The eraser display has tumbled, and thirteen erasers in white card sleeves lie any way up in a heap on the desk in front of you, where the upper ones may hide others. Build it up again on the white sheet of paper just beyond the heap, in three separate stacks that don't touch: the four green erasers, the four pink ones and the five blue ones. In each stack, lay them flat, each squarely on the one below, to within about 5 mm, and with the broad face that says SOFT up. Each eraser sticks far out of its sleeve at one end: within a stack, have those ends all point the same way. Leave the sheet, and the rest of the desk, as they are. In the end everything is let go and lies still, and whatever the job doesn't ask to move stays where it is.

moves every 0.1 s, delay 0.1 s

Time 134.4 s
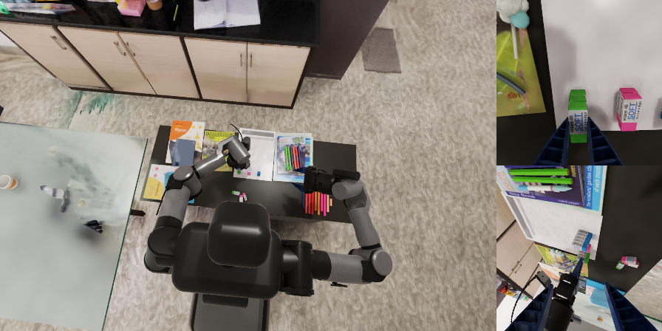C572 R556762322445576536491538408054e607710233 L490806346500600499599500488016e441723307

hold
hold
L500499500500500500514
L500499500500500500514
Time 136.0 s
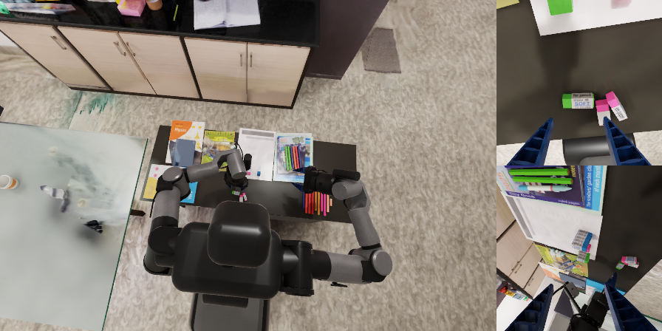C572 R556762322445576536491538408054e607710233 L486800316497599484597499477051e429726306

hold
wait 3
L500506498
L500512497
L498521496
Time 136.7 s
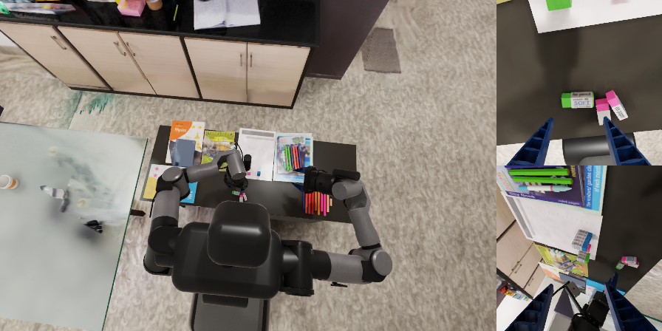C572 R556762322445576536491538408054e607710233 L486801315497599483597499477051e428726306

L498527495
L498525495
L499519496
L499511498
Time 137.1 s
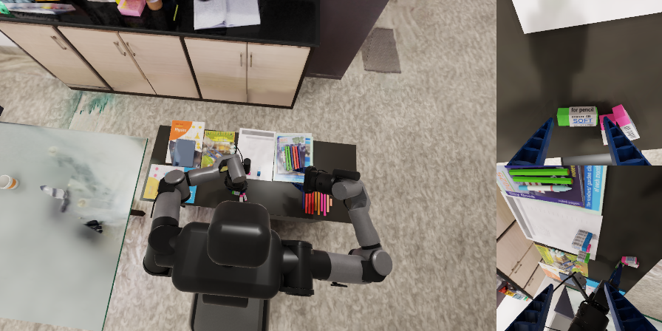C572 R556762322445576536491538408054e607710233 L486810314497599483597499477051e429730304

L499506498
L499502500e500497502
Le500496503
L498500502
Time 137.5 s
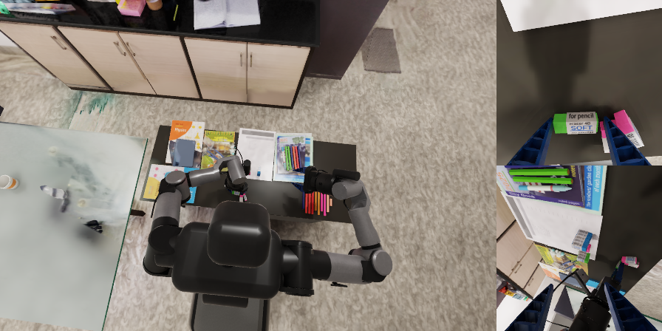C572 R556762322445576536491538408054e607710233 L486813313497598483597499477051e429730303

hold
hold
hold
L499500500500500500483
L500500500500500500483
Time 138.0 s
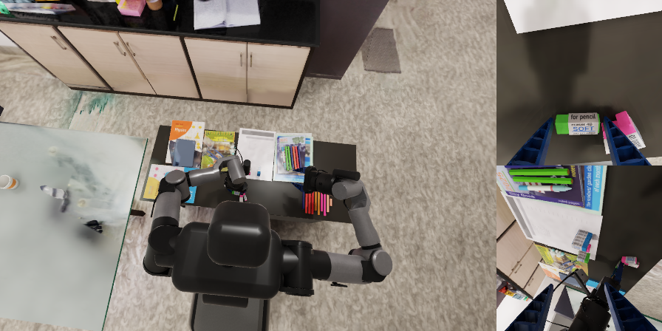C572 R556762322445576536491538408054e607710233 L486813313497599483597499477044e429730304

L500500500500500500490
L501500500500500500490
L501500500500500500491
hold
L500498500
L500497500
L500489502500497500490
L501481506501493501490
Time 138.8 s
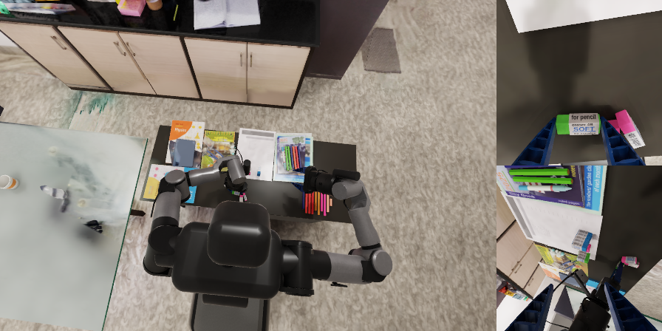C572 R556762322445576536491538408054e607710233 L486811313497598483598500479044e428729304

L502478518503478501490
L503479526504464501490
L502482534504453500490
L504484538504448499490
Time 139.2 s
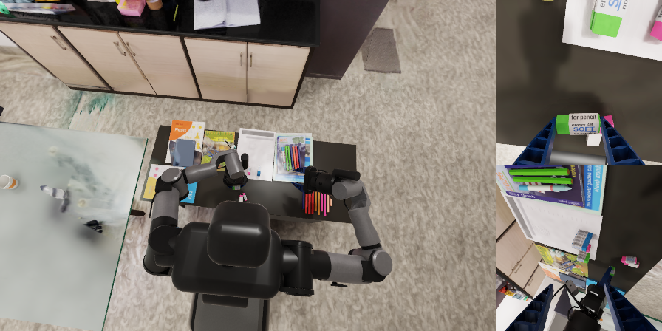C572 R556762322445576536491538408054e607710233 L487804321501599486598501518044e427727305

L503486540502446499490
L503486539500446498490
L503486537499448496490
L503487535499450496490
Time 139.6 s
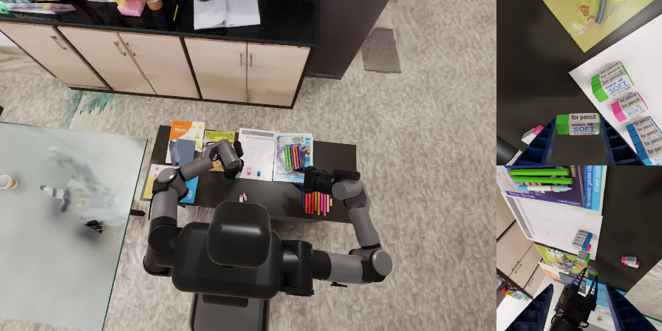C572 R556762322445576536491538408054e607710233 L488798336511599493556499583043e425726305

L501491526499464497490
L502494516499479497490
L501498507499490499490
L500500503
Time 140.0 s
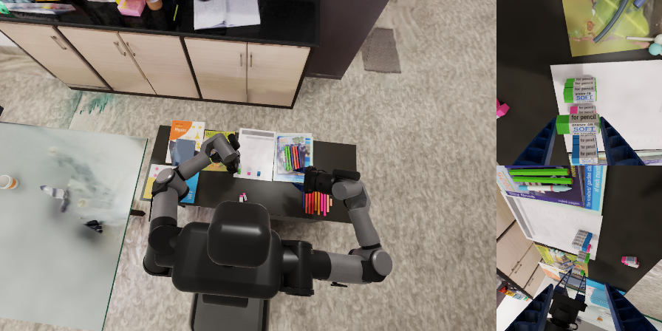C572 R556762322445576536491538408054e607710233 L489794345517598498512500599043e425726305

hold
hold
hold
L499504500
L499508500
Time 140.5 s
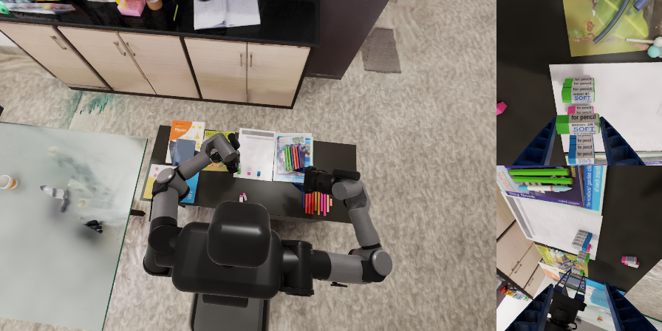C572 R556762322445576536491538408054e607710233 L489794346517598499512499599043e425727305

L499516499501500500490
L499520499
L499518498
L500514499
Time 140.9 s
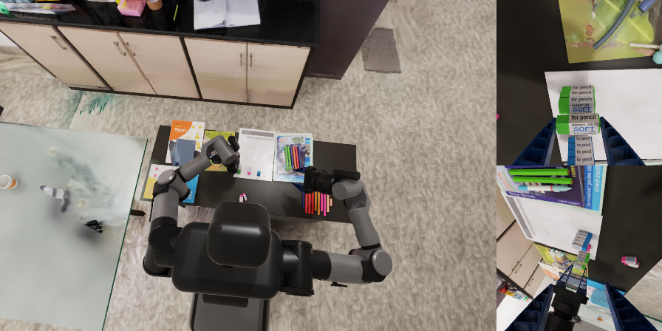C572 R556762322445576536491538408054e607710233 L489801346517598500512498599043e425729304

L501508499
L500505499
L500502500
hold
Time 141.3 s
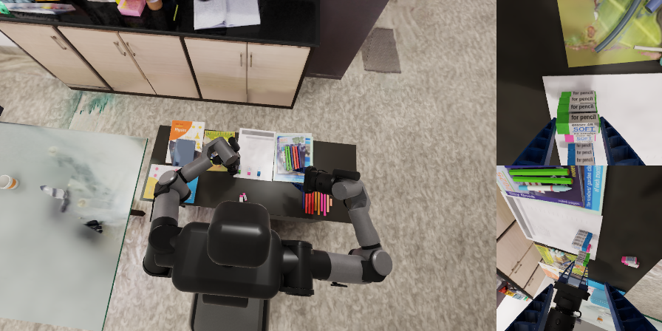C572 R556762322445576536491538408054e607710233 L489803346517598499512499599043e426730304

hold
hold
L500501499500501500514
L500500500500501500512
L499496500500500499508
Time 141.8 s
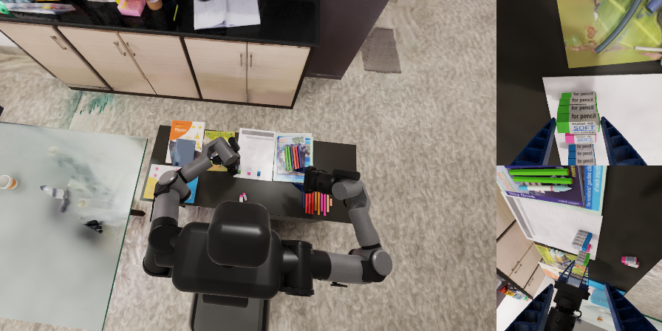C572 R556762322445576536491538408054e607710233 L489803346517599499512499599050e426730304

L499492500
L499483497500499500500
L500476494499498501500
L505481479499493503500
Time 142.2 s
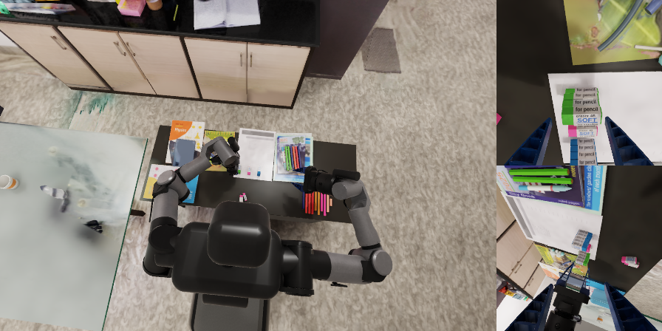C572 R556762322445576536491538408054e607710233 L488799344517599499511499599054e425729304

L509490465499488505500
L514502448499486506500
L517508440499484507500
L518511438498485507500
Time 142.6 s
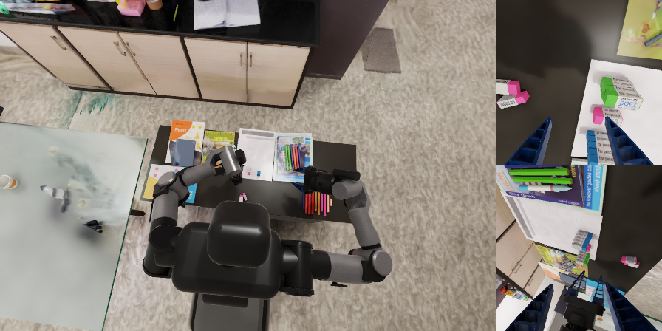C572 R556762322445576536491538408054e607710233 L493796325508600501486500599054e426733301

L517509442499485507500
L512506459500489505500e515503498
L509504472500495503500e508495505
L501501491
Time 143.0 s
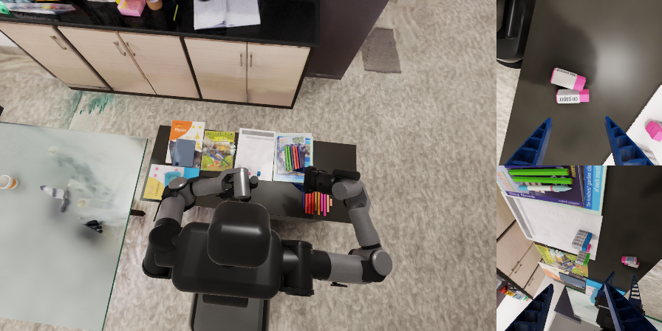C572 R556762322445576536491538408054e607710233 L498799308500600501469499595054e432737298

L500500497
hold
hold
L499506500
L499512500
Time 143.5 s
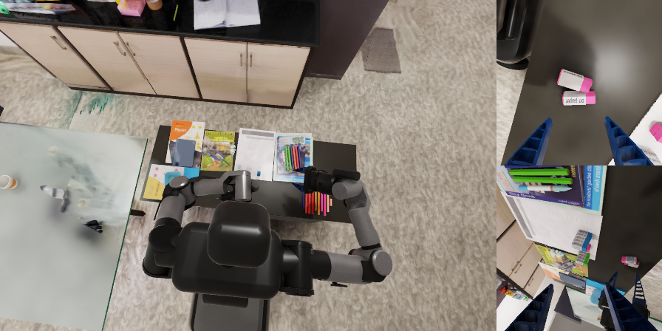C572 R556762322445576536491538408054e607710233 L498800307500600501470499595054e433737299

L499522500
L499528500e497497502
L499524499e498495504
L497517502
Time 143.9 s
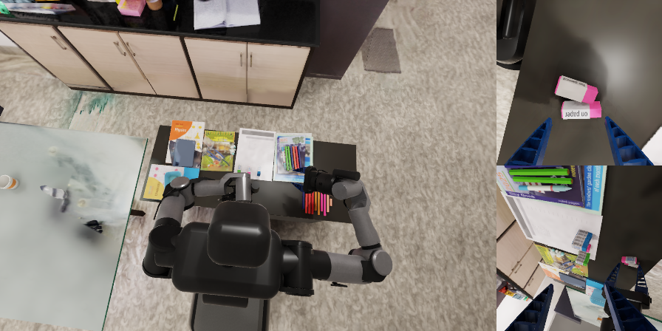C572 R556762322445576536491538408054e607710233 L498808307501600501470500595054e432737298

L499510501
L500506499
L500503500
Le499496503
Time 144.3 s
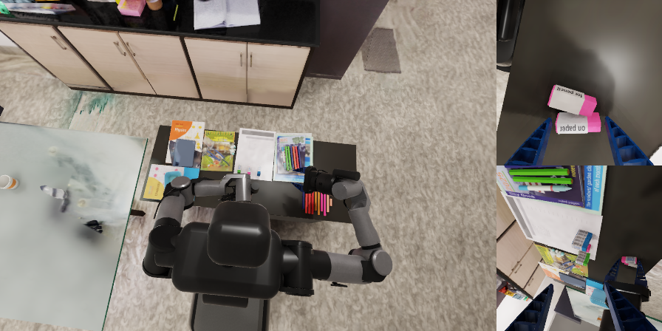C572 R556762322445576536491538408054e607710233 L498812307500600501470499595054e432737298

Le498496503
hold
hold
hold
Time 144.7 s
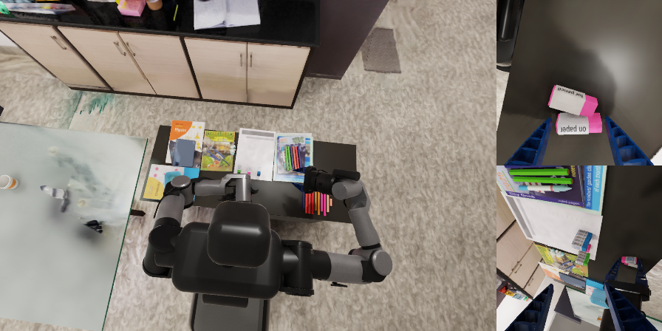C572 R556762322445576536491538408054e607710233 L498812307500600501470499595054e432736299

R493501501496502502476 L499500500500500500480
R486502501492505505476 L500500500500500500480
R468503503481511511486 L500499500500500499488
R453505505472517516500 L501498499500500499490
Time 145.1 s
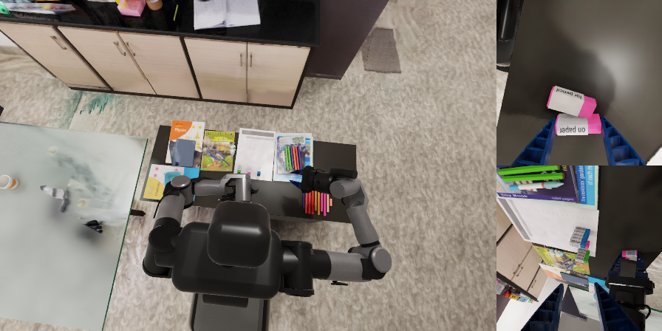C572 R552763323443576532482527405032e606711237 L498812307500600501470499595044e432736299

R442505507466519517500 L500490501500500499490e496492506
R438505508462519517500 L500482502501500498490e494488509
R435504509461519514500 L498468513506502491490
R435505509460519512500 L496458519510503485490
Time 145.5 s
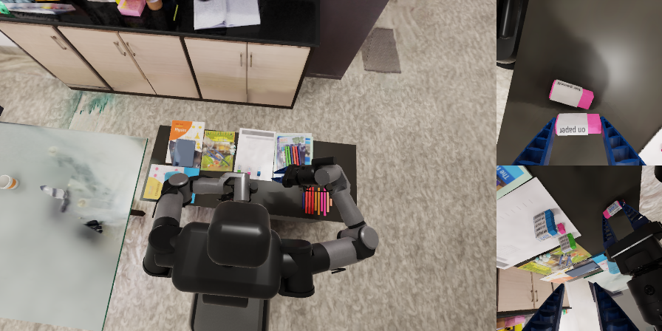C572 R529766325431571513454470417031e600718254 L498807308504600502470499595044e428733301

R440505507462516509500 L492450531515504478490
R444505506463514507500 L491447534517505473490
R460502505474510504500e469513529 L488449535518504474490e430491470
R475501504484505502500e478509517 L489453532517503476490e441494464
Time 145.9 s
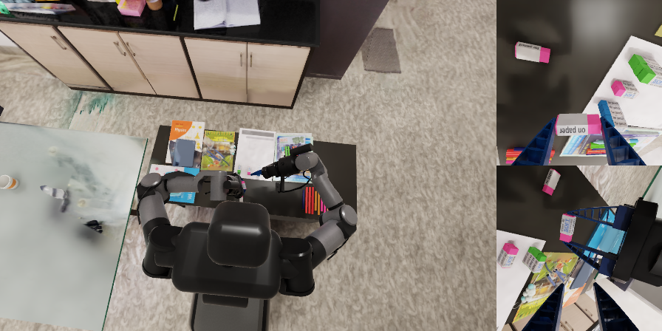C572 R507769328422563494445428458031e589725270 L496787320537591521475488596044e405727299

R489500503493502501500 L492467522512502483490
R496499502 L492480515508500490490
L497490506503500495490
L498497502
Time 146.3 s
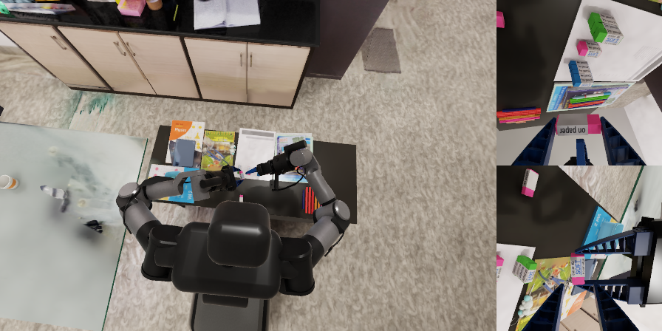C572 R502769329421561490445423467031e584727274 L493775329556576533474479594044e390725290

hold
hold
hold
R496503499500501499500
R492505498
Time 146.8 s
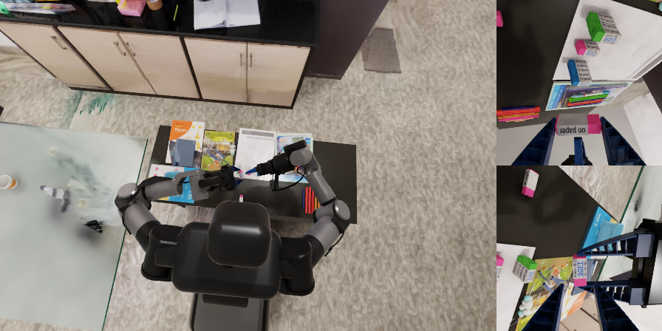C572 R502769329421561490444423468031e584727275 L493774329556576532474480594044e389724289

R485510497501500498500
R481513497
R483511496
R488509498
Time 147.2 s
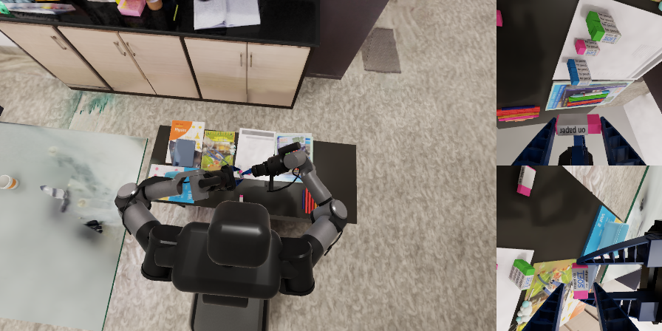C572 R496773329423563491443425468031e581729275 L493774329557576532474479594044e389724289

R493506499
R497503499
R499501500500500499478
R499501500500500499478
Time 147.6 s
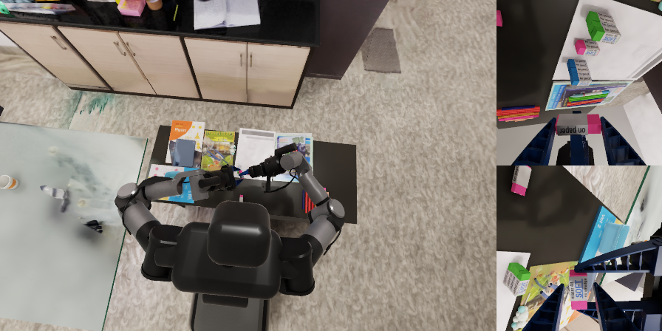C572 R494775328423563491443425468026e580730276 L493774329557576532474479594044e389724289

R499500500500500500488
R500500500500500500493
R500500500500500500493
R500500500500500500494
L500500499500500500514
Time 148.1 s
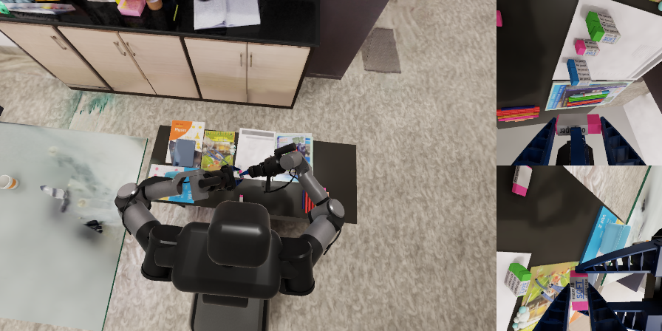C572 R494775328423563491442425468016e580730276 L493774329557576532473479594044e389724289

L500500499500500500511
L498497498500500500507
L495494498
R502499501502498499490 L482491497501500502500
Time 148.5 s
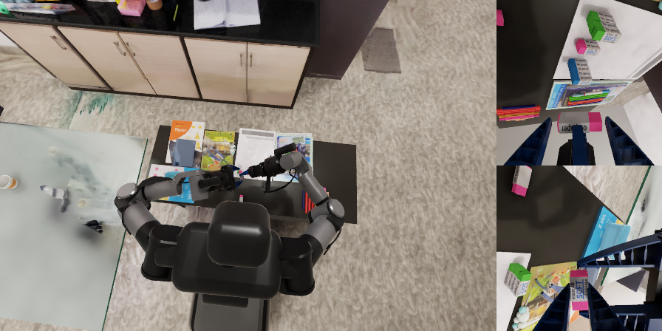C572 R494775328423563491442425468016e580730276 L492773328557576532474479594054e387722288

R505498502504497499490 L471489497501500504500
R508501505515488496490 L455494501501500508500
R510505508525479492490 L444500505502500511500
R507510511531470490490 L435504508502499513500
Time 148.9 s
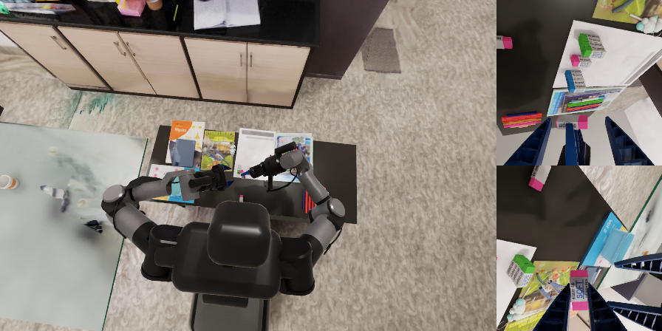C572 R496776329427568491444434449016e580728277 L479771328551579533476476594054e380714285

R505514511534463488504 L434505508501499514500
R504516512533460487500 L434506508501499514500e481469477
R503516511531458487490 L434506509501499514500e485471476
R504516512528457486490 L437506507500499513500
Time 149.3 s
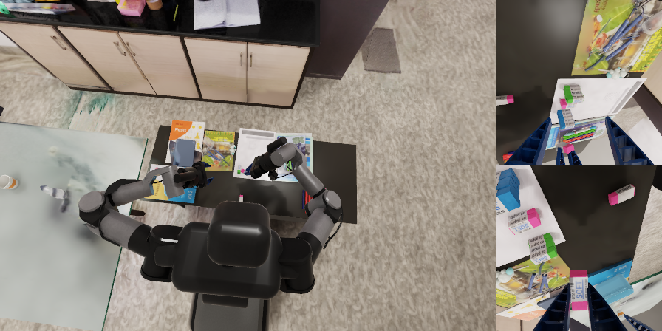C572 R499782334446584493479478405016e575724284 L453773332534587536482469593054e371699277

R504516511525455486504e475495517 L440505507500499512500
R504516512522453486500e471495517 L457504505500499509500
R503516511519453486490 L472503503500499506500
R505516512516452485490 L488502501
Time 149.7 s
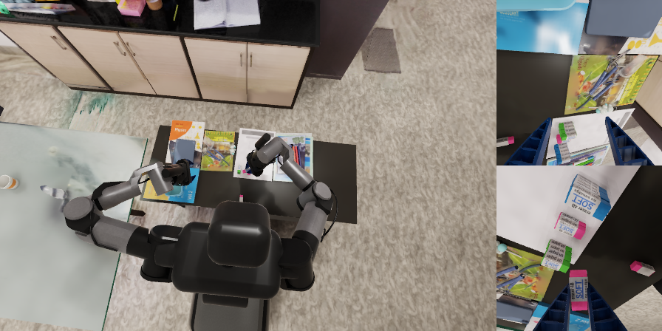C572 R501790339471596497552513416016e563721292 L432774335520591537486466593054e367690271

R505516512514450484504 L495501500
R505515512510452484500
R505515511507455485490
R504510509504468489490e472499504
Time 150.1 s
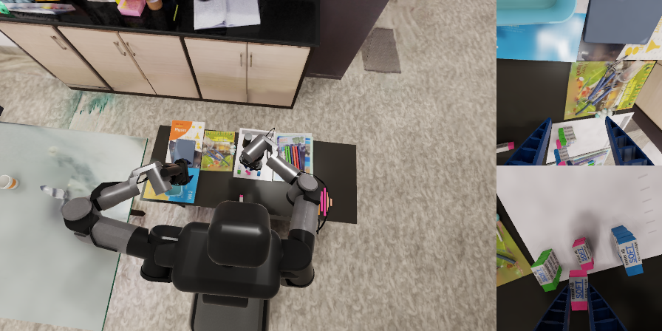C572 R503796342492600499594507466016e553717297 L430774335520591537486466593054e367689270

R502506506502481492504e481502501
R499502502500492497500
R500500501500498499490
hold
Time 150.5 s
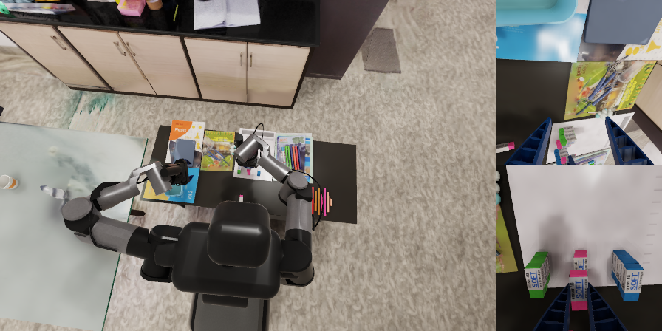C572 R503798344501600500600499490016e545717298 L430774335520591536486466593054e367689270

R501500500500500500504
hold
R501504500500500500490
R501508500
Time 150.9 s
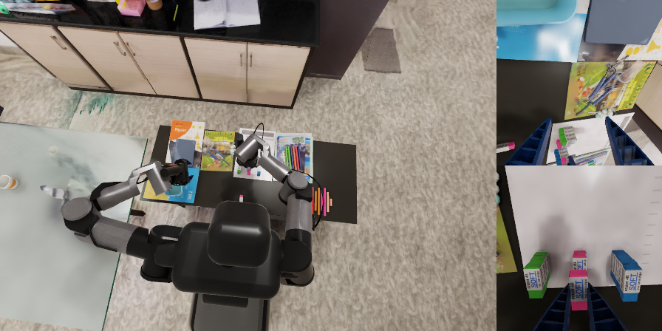C572 R504798344501600500600499490016e545717298 L430774335520591536486466593054e367689270

R502516499500500500504
R501520499
R501518498500501500490
R501514498
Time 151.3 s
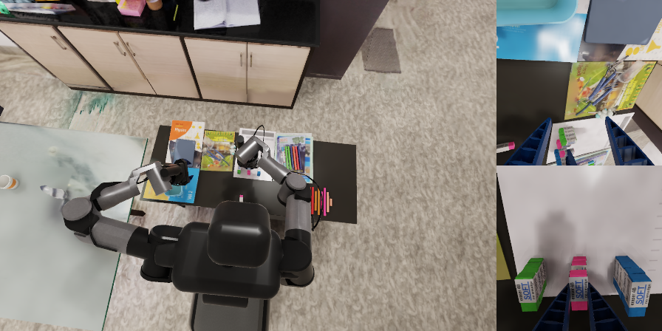C572 R504804344501600501599499490016e544719298 L430774335520591536486466593054e367689270

R501508499
R500505499
R500502500
hold
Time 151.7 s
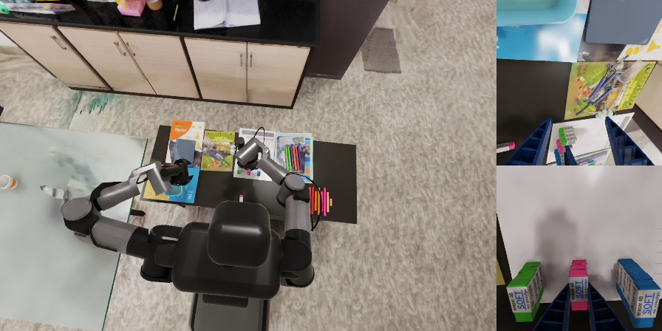C572 R504807344501600501599499489017e544721297 L430774335520591536486466593054e367689270

hold
hold
R501501500500500500514
R500500500500500500513
R500495500500500500510
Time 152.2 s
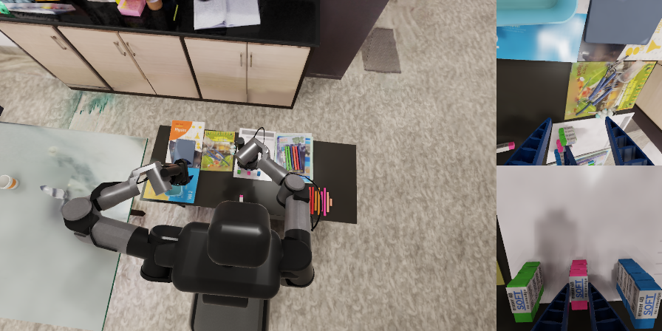C572 R504807344501600501599499489027e544721297 L430774335520591536486466593054e367689270

R500491500
R498482497
R497475493
R492480476500498500500
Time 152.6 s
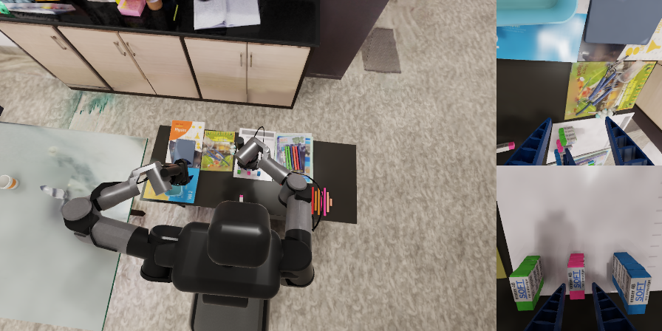C572 R504803342502600500599498489028e546720297 L430774335520591536486466593054e367689270

R488488460
R485499443499496501500
R486504436500496501500
R486506435499496500500
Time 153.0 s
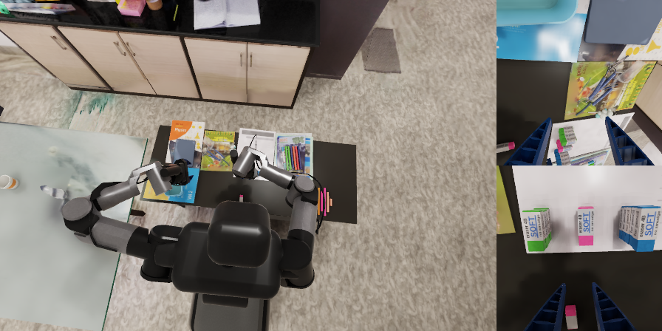C572 R498799322501600501600499491028e553723295 L430774335520591536486466593054e367689270

R486506437499496500500
R489504455500497501500
R492503469499497501500
R497501487
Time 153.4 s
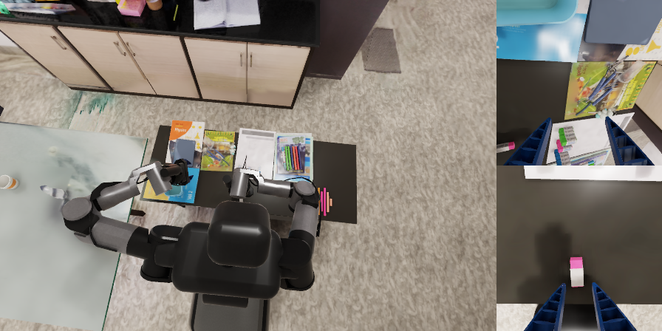C572 R494801305501600500600499494028e556727291 L430774335520591536486466593054e367689270

R498500495e500497502
Re500495503
hold
hold
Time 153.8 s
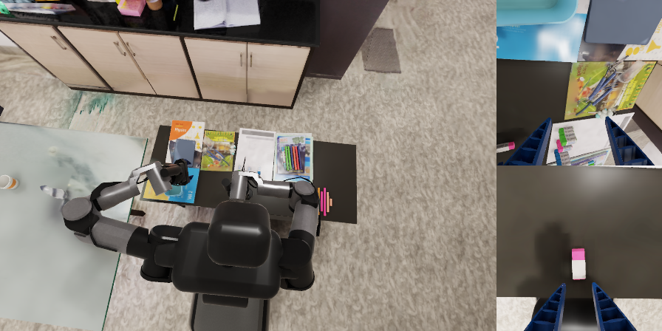C572 R493801302501600500600499495028e555727292 L430774335520591536486466593054e367689270

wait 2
R500506500
R500512500
R501522500
R500528499
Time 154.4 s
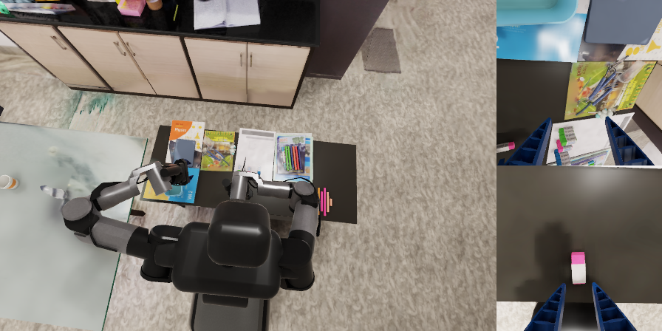C572 R493804303501600500600499495028e555728291 L430774335520591536486466593054e367689270

R501525498
R501519498
R500511499
R500507498
